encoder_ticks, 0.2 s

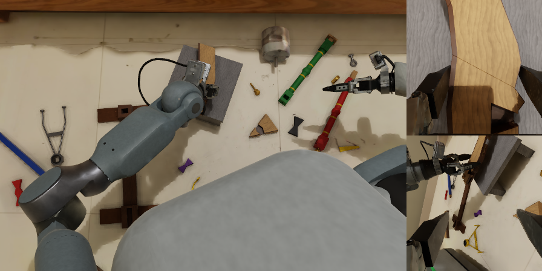R joints -97 -1 -1 74 106 -7 -71, 260 -430 289, 41 79 -45, 14 -55 -83, 74. L joints 22 -78 51 -77 -73 40 -34, 459 -150 143, 36 -34 -87, -66 -75 2, 68. Camera 93 13 1203, 20 -9 -98, -41 -91 0
941,2037,2035,2891,3252,1972,1245,74,2298,1161,2629,1167,1218,2505,1666,68

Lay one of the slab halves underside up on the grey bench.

941,2037,2035,2891,3252,1972,1245,74,2284,1149,2646,1182,1218,2506,1663,27
